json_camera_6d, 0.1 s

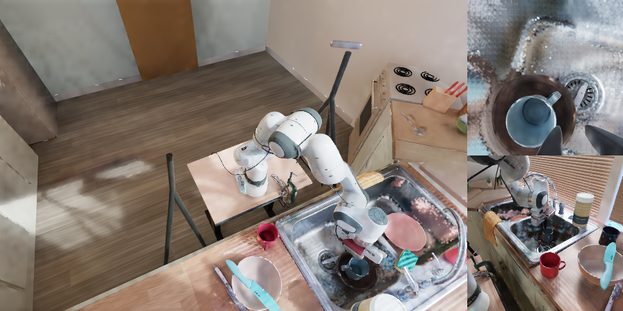R 531 443 1125, 6 68 73, -69 -50 52, 32. Camera 1124, 0 -64 -77
{"arm": {"position": [0.531, 0.443, 1.125], "rotation": [-0.720, 0.537, -0.440, -0.691, -0.499, 0.522], "gripper": 0.032}}

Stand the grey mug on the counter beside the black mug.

{"arm": {"position": [0.546, 0.455, 1.136], "rotation": [-0.750, 0.506, -0.425, -0.659, -0.523, 0.541], "gripper": 0.032}}
